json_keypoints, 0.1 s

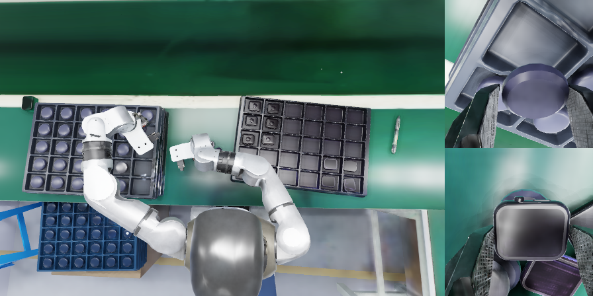R 228 124 29, -4 21 -98, 97 24 1, 47. L 292 291 131, 10 8 -99, -54 84 2, 40. Camera 141 -2 838, 13 5 -99, 2 -100 -4
{"right": {"points": [232.6, 98.7, 146.5, 195.2, 116.3, 29.0, 260.2, 132.1, 29.7]}, "left": {"points": [280.2, 281.4, 249.5, 276.1, 316.9, 131.1, 308.7, 266.1, 130.1]}}

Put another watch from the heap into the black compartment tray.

{"right": {"points": [232.1, 98.9, 146.5, 198.9, 117.3, 28.9, 256.1, 131.3, 29.7]}, "left": {"points": [280.2, 281.4, 249.5, 278.1, 313.8, 131.0, 306.9, 269.1, 130.2]}}
